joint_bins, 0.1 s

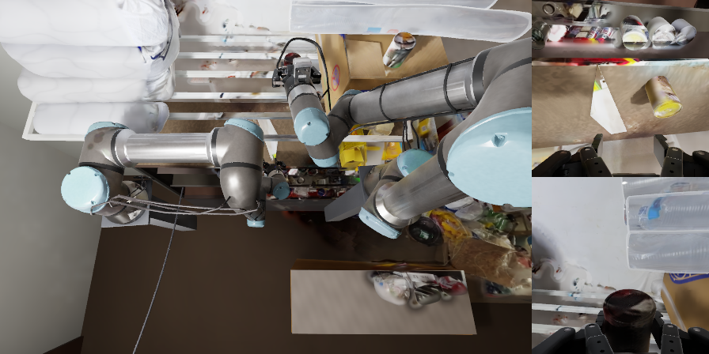R joints 139 -85 142 -204 -133 -155, 342 -135 806, 91 2 -41, 2 -100 0, 53. L joints -6 -7 92 -159 -45 -101, 267 -68 188, 73 12 -67, -3 99 14, 63. Camera -190 -20 1434, 28 -2 -96, -7 -100 0

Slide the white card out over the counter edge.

128 128 128 128 128 128 36 129 141 113 126 133 129 182
